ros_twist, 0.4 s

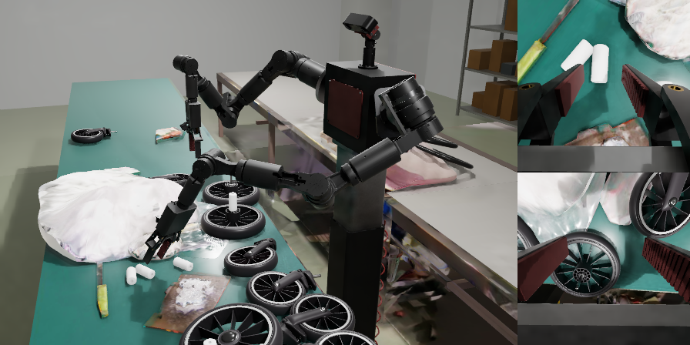R 442 -435 189, -1 1 -100, -1 -100 -1, 86. L 719 136 69, 37 -34 -86, -82 -56 -13, 48. Camera 942 1674 897, -32 -88 -34, -94 34 0

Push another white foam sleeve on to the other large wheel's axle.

right_twist: {linear: {x: 0.000, y: 0.000, z: 0.000}, angular: {x: 0.00, y: 0.00, z: 0.00}}
right_gripper: {position: 0.086}
left_twist: {linear: {x: 0.002, y: 0.006, z: -0.010}, angular: {x: -0.03, y: 0.04, z: 0.06}}
left_gripper: {position: 0.050}
